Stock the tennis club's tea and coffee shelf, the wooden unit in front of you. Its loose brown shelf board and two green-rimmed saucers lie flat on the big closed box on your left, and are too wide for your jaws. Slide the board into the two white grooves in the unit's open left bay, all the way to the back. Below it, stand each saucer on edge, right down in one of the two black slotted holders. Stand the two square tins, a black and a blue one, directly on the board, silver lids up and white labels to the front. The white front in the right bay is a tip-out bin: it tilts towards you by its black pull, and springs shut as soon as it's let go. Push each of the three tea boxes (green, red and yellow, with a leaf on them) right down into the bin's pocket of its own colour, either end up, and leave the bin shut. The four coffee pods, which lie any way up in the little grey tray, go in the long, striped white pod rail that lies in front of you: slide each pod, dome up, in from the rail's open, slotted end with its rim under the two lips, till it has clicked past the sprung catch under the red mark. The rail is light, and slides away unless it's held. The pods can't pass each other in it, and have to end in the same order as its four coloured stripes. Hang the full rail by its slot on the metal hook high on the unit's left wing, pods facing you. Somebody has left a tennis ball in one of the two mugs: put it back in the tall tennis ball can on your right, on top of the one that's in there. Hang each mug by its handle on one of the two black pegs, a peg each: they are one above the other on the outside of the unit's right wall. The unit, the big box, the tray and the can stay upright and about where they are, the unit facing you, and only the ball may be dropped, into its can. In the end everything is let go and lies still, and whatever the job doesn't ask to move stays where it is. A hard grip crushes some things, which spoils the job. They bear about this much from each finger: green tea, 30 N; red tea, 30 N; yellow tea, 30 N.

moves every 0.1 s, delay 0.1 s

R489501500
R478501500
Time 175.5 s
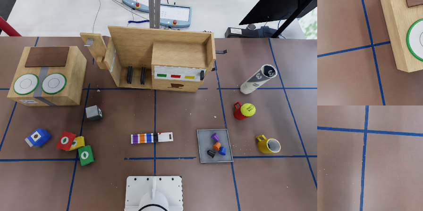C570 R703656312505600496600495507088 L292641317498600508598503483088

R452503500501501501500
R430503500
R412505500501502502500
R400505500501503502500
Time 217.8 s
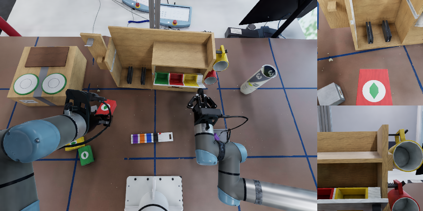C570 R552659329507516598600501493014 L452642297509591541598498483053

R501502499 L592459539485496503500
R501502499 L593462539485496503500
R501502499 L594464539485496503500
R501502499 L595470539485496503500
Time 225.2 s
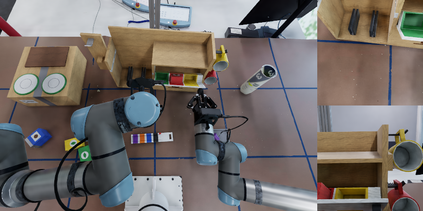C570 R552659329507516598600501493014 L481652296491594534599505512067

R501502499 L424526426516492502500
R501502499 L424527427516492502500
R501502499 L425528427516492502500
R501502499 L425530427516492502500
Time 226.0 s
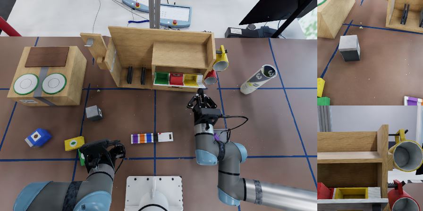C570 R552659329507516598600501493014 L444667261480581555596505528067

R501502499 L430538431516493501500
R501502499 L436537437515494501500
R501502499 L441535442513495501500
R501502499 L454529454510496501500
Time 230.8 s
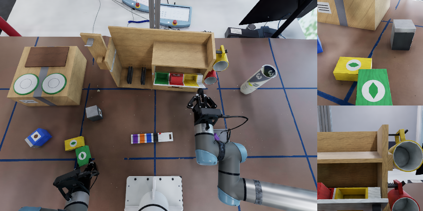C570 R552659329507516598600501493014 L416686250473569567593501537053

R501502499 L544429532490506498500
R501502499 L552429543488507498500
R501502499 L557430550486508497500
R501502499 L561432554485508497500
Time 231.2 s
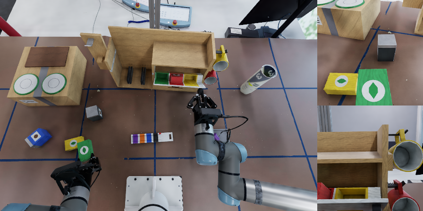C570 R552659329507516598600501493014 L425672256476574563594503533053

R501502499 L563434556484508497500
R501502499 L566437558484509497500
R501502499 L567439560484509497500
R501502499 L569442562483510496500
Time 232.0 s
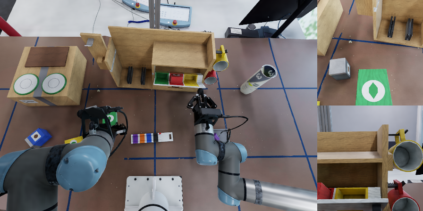C570 R552659329507516598600501493014 L459642286488590542598505517053

R501502499 L574452566482510497500
R501502499 L575457567482510496500
R501502499 L576462568482510496500
R501502499 L577471570481510496500
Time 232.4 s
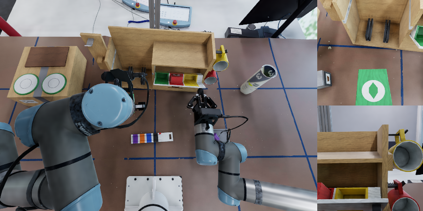C570 R552659329507516598600501493014 L476632302493596528600505508053

R501502499 L579479571481511496500
R501502499 L575489569482510496500
R501502499 L571496566482510497500
R501502499 L557509556486507497500
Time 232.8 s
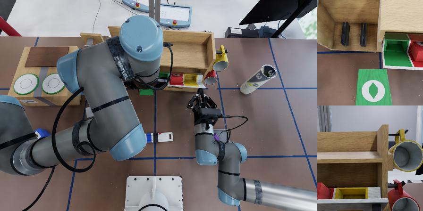C570 R552659329507516598600501493014 L495629318497599513600503498053

R501502499 L544520547489506498500
R501502499 L528531537493503498500
R501502499 L517539529496502499500
R501502499 L510537522
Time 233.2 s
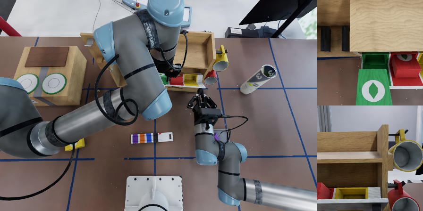C570 R552659329507516598600501493014 L504633328499600505600501494053

R501502499 L505533516
R501502499 L503522510
R501502499 L502514506
R501502499 L501508502
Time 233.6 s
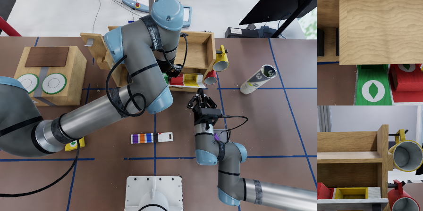C570 R552659329507516598600501493014 L506641333500600504600501493053

R501502499 L500505500
R501502499 L500503500
R501502499
R501502499
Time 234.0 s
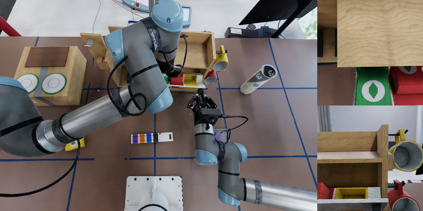C570 R552659329507516598600501493014 L506642333500600504600501493053

R501502499
R501502499
R501502499
R501502499
R501502499
R501502499
R501502499 L500503501501500500500
R501502499 L500506501
R501502499 L500508503
R501502499 L500509506502500500500
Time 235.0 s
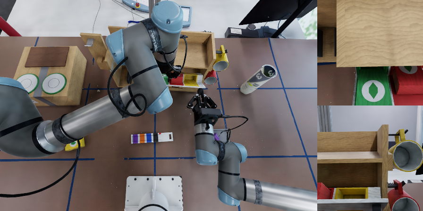C570 R552659329507516598600501493014 L506643333500600504600501493053

R501502499 L500510507
R501502499 L500509508
R501502499 L500511510
R501502499 L501512512
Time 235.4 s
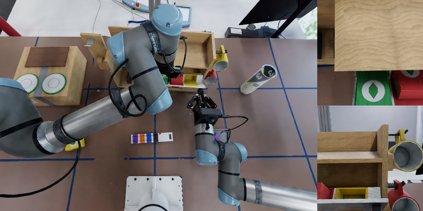C570 R552659329507516598600501493014 L506646335500600505600501493053

R501502499 L501515515
R501502499 L502517517
R501502499 L502516518
R501502499 L502515518
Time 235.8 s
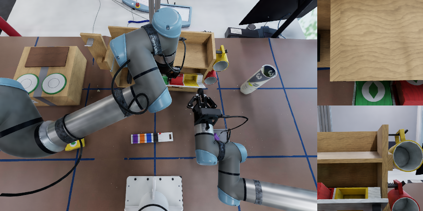C570 R552659329507516598600501493014 L506650338499600505600501493053

R501502499 L502510514500500500506
R501502499 L501505510500500500506
R501502499 L501501507500500500506
R501502499 L500499504500500500506
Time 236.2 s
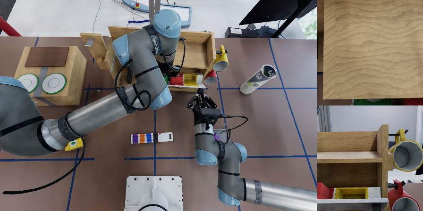C570 R552659329507516598600501493014 L506653341499600505600501493055

R501502499 L500498503
R501502499 L501497503
R501502499 L501497503
R501502499 L501497503
R501502499 L501498502
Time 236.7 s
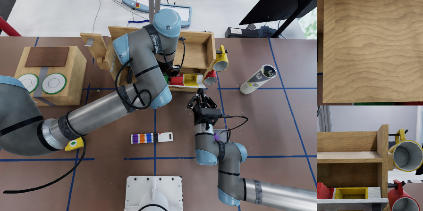C570 R552659329507516598600501493014 L506653341499600505600501493059

R501502499
R501502499
R501502499
R501502499
R501502499
R501502499
R501502499 L499492496
R501502499 L499483492
R501502499 L488474482502503498508
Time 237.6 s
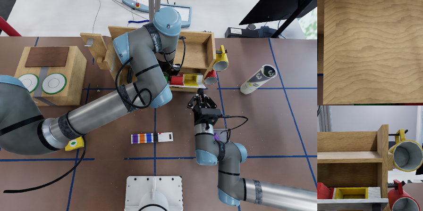C570 R552659329507516598600501493014 L507652341499600505600501493059

R501502499 L476468474503506497508
R501502499 L454477465506511495508
R501502499 L435487459508515493508
R501502499 L422497454510519492505
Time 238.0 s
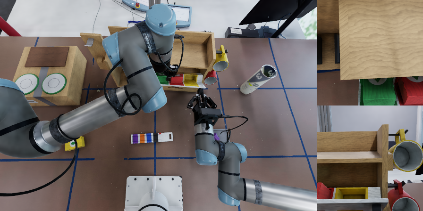C570 R552659329507516598600501493014 L500645335503600508599498487067

R501502499 L414505451511521491500
R501502499 L411509448512522490500
R501502499 L409512448513523490500
R501502499 L409514448513523490500
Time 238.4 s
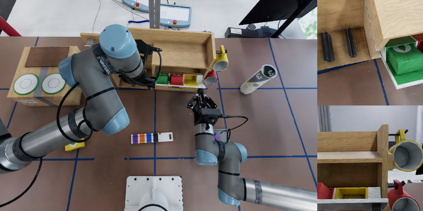C570 R552659329507516598600501493014 L482646325512598515596493472067

R501502499 L409515447513523490500
R501502499 L409517448512523490500
R501502499 L410519448512523490500
R501502499 L410520448512523490500
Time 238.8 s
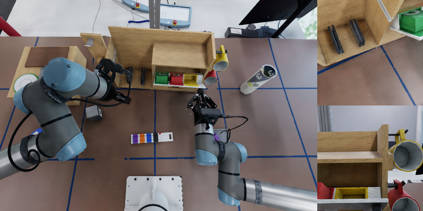C570 R552659329507516598600501493014 L460651313523595522588489453067

R501502499 L410521448512523490500
R501502499 L410522448512523490500
R501502499 L410523448512523490500
R501502499 L410525448512522490500
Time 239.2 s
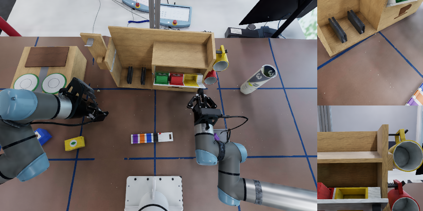C570 R552659329507516598600501493014 L436657300537589526574488434067

R501502499 L410527448512522490500
R501502499 L410530448512522490500
R501502499 L410531449512522490500
R501502499 L410533449512522490500
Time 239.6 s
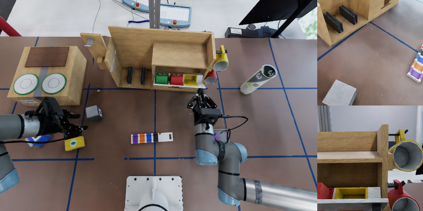C570 R552659329507516598600501493014 L415664288550582527560490420067

R501502499 L410534449512522490500
R501502499 L412535450512521491500
R501502499 L413536451511521491500
R501502499 L421534455510519492500
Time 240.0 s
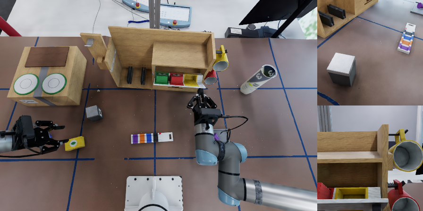C570 R552659329507516598600501493014 L394673276561575525544494410067

R501502499 L427532459509517493500
R501502499 L443525468507514494500
R501502499 L456519475506510496500
R501502499 L471512484504507497500
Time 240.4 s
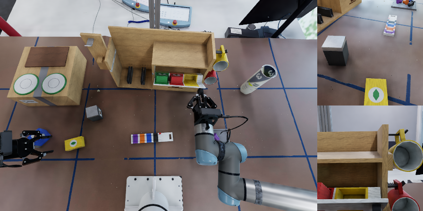C570 R552659329507516598600501493014 L378680267568570521531498405067

R501502499 L484507491502504498500
R501502499 L492504495
R501502499 L496502497
R501502499 L499501498
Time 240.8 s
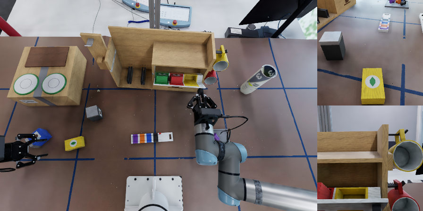C570 R552659329507516598600501493014 L374682266570568520528500404067

R501502499
R501502499
R501502499
R501502499
R501502499
R501502499
R501502499
R501502499
R501502499 L508509503
R501502499 L515518505
R501502499 L525531508500500501500
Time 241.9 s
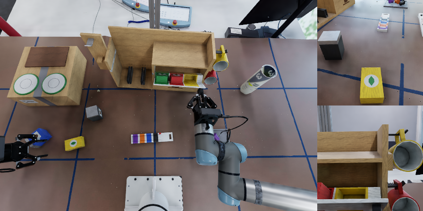C570 R552659329507516598600501493014 L375683265571568520527499404067

R501502499 L532540511
R501502499 L534541511
R501502499 L534539511
R501502499 L530533509
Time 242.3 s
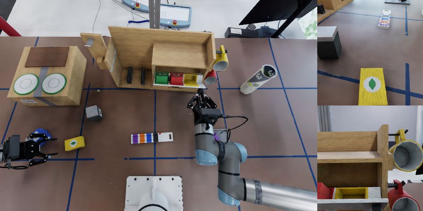C570 R552659329507516598600501493014 L382692268570569519527500404067

R501502499 L526528508
R501502499 L518519505500499501485
R501502499 L511512503500499501485
R501502499 L505507502500500501485
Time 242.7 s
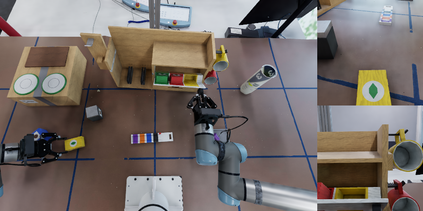C570 R552659329507516598600501493014 L388698269570569520527500404067

R501502499 L502504501
R501502499 L500502501500500500491
R501502499
R501502499
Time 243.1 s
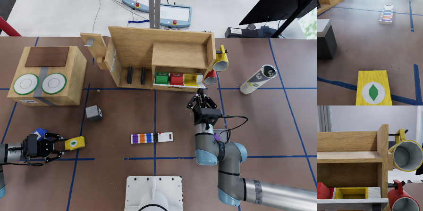C570 R552659329507516598600501493014 L389698270570569520527500404053

R501502499
R501502499
R501502499
R501502499
R501502499
R501502499
R501502499
R501502499
R501502499 L499490500
R501502499 L499480500
R501502499 L508463504499498502500
R501502499 L516449507498496502500
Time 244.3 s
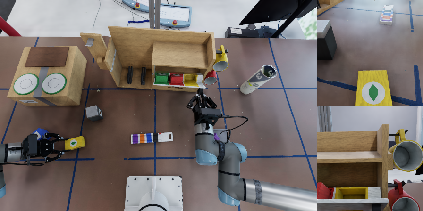C570 R552659329507516598600501493014 L389697270569569520527500404053

R501502499 L535440514496492504500
R501502499 L552436520494488505500
R501502499 L565435525492485506500
R501502499 L574436528491483507500
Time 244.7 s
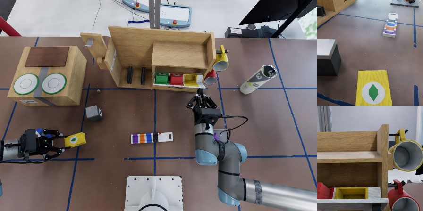C570 R552659329507516598600501493014 L399683273565572522534497406053

R501502499 L579437530491482508500
R501502499 L581439531490481508500
R501502499 L584440531490481508500
R501502499 L585441532490481508500
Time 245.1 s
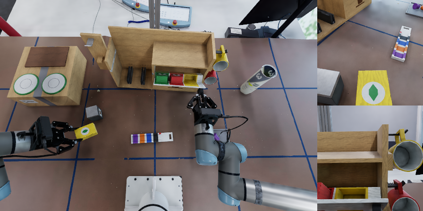C570 R552659329507516598600501493014 L416670280558578524547493412053

R501502499 L586444532490480508500
R501502499 L587445532490480508500
R501502499 L588448533490480509500
R501502499 L589449533489480509500
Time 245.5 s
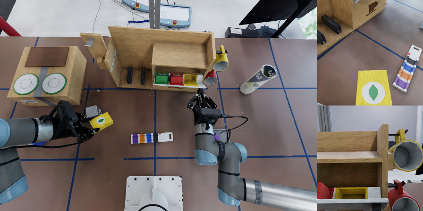C570 R552659329507516598600501493014 L440656289546585526563490423053

R501502499 L590452533489480509500
R501502499 L590453533489479509500
R501502499 L591455533489479509500
R501502499 L592456534489479509500
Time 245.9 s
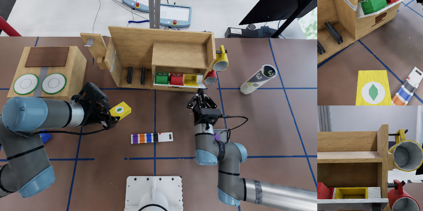C570 R552659329507516598600501493014 L462645297535590525575488435053

R501502499 L592458534489479509500
R501502499 L593459535489479509500
R501502499 L594462535489479509500
R501502499 L595464535489479509500
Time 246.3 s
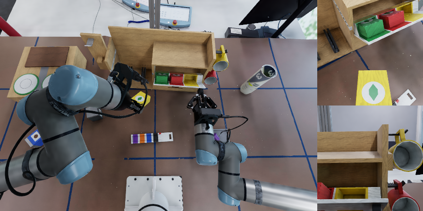C570 R552659329507516598600501493014 L482638304525594522585489449053

R501502499 L596470536489478509500
R501502499 L598474536488478509500
R501502499 L599480536488478510500
R501502499 L599485537488478510500
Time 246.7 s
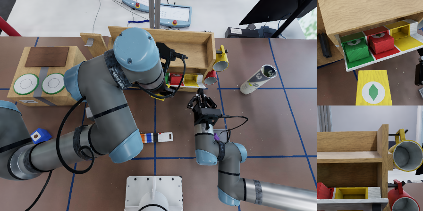C570 R552659329507516598600501493014 L509630314513598515594492468053

R501502499 L595491536489478509500
R501502499 L591496535489479509500
R501502499 L574508532492483507500
R501502499 L558519529494487505500
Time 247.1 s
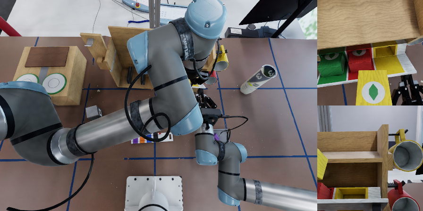C570 R552659329507516598600501493014 L532629322503600507599498486053

R501502499 L537531526496492503500
R501502499 L522540523498495502500
R501502499 L512539519499497501500
R501502499 L506535515
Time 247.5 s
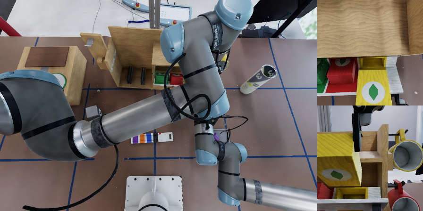C570 R552659329507516598600501493014 L540637329500600504600501492053

R501502499 L503525509
R501502499 L502515505
R501502499 L501508503
R501502499 L501504502
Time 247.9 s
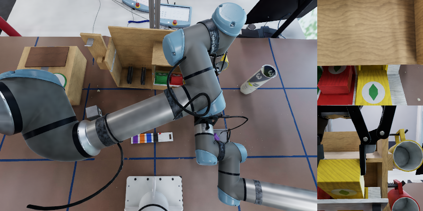C570 R552659329507516598600501493014 L541642331499600504600501493053

R501502499 L500502501
R501502499
R501502499
R501502499
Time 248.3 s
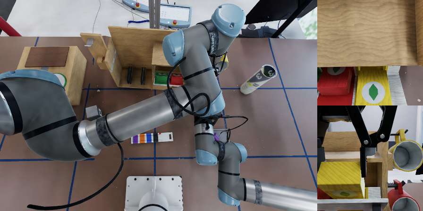C570 R552659329507516598600501493014 L541643331500600504600500493053

R501502499
R501502499
R501502499
R501502499
R501502499
R501502499
R501502499
R501502499 L500503501
R501502499 L499506502
R501502499 L499509504
R501502499 L499511506
R501502499 L499511508
R501502499 L500510509
R501502499 L500511511
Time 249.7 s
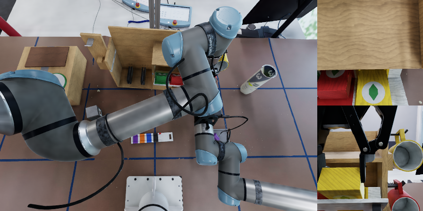C570 R552659329507516598600501493014 L541646332500600504600501493053

R501502499 L501511513
R501502499 L502512516
R501502499 L502515518
R501502499 L502515519
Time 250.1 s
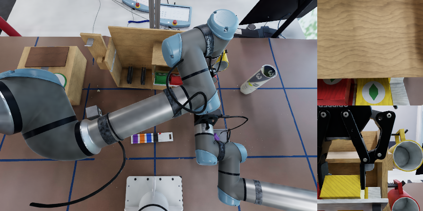C570 R552659328507516598600501493014 L541649335499600504600501493053

R501502499 L502515519
R501502499 L502510515501500499506
R501502499 L502505510501500499506
R501502499 L501502507501500499506
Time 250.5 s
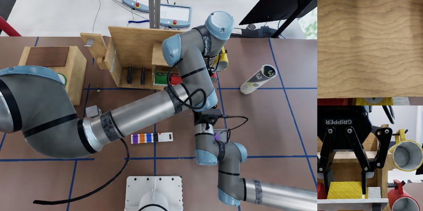C570 R552659328507516598600501493014 L541653338500600504600500493053

R501502499 L500500504500500500506
R501502499 L500499503
R501502499 L500498503
R501502500 L501497503
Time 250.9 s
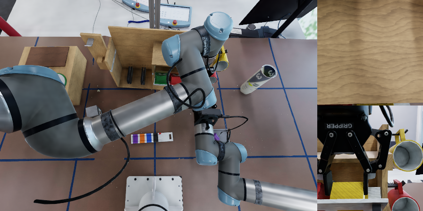C570 R552659328507516598600501493014 L541653339500600504600500493059

R501502499 L501497502
R501502499 L501498501
R501502499
R501502499
